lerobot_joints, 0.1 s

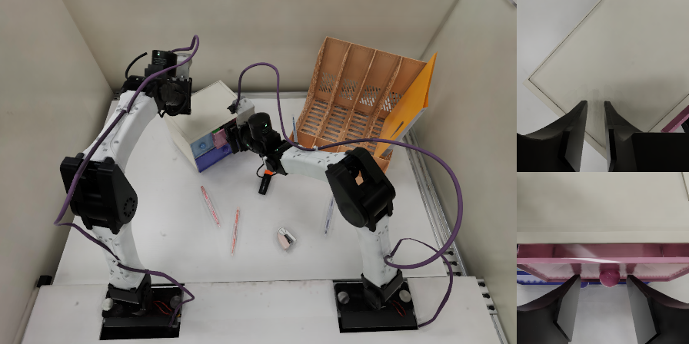R joints 37 123 83 20 0 0, 478 65 118, 74 57 -34, 61 -79 0, 50. L joints -12 114 111 -43 -2 -3, 508 210 206, 67 -10 -73, -14 -99 1, 20. Camera -109 11 856, 52 -2 -86, -2 -100 1
{"right_j1.pos": 37.5, "right_j2.pos": 122.6, "right_j3.pos": 82.6, "right_j4.pos": 20.0, "right_j5.pos": 0.3, "right_j6.pos": 0.1, "right_grip.pos": 53, "left_j1.pos": -11.6, "left_j2.pos": 114.0, "left_j3.pos": 110.5, "left_j4.pos": -43.5, "left_j5.pos": -2.4, "left_j6.pos": -2.5, "left_grip.pos": 22}

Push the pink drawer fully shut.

{"right_j1.pos": 37.1, "right_j2.pos": 127.4, "right_j3.pos": 90.7, "right_j4.pos": 16.2, "right_j5.pos": 0.2, "right_j6.pos": 0.5, "right_grip.pos": 54, "left_j1.pos": -11.4, "left_j2.pos": 112.7, "left_j3.pos": 110.5, "left_j4.pos": -42.7, "left_j5.pos": -2.6, "left_j6.pos": -2.2, "left_grip.pos": 21}
